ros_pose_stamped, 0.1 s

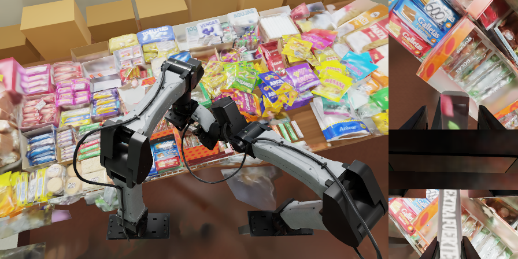R 288 35 249, 38 62 -68, 85 -53 -1, 17. L 315 83 251, -7 4 -100, 85 -52 -8, 40. Camera -44 38 922, 45 1 -89, -2 -100 -2
right_pose: {position: {x: 0.2876, y: 0.0346, z: 0.2487}, orientation: {x: -0.802, y: -0.446, z: -0.345, w: 0.196}}
right_gripper: {position: 0.0171}
left_pose: {position: {x: 0.3150, y: 0.0830, z: 0.2510}, orientation: {x: -0.870, y: -0.491, z: 0.022, w: 0.035}}
left_gripper: {position: 0.0400}

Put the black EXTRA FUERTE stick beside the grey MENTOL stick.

right_pose: {position: {x: 0.2714, y: -0.0008, z: 0.2459}, orientation: {x: -0.796, y: -0.459, z: -0.344, w: 0.191}}
right_gripper: {position: 0.0000}
left_pose: {position: {x: 0.3175, y: 0.0998, z: 0.2769}, orientation: {x: -0.874, y: -0.485, z: 0.027, w: 0.023}}
left_gripper: {position: 0.0403}
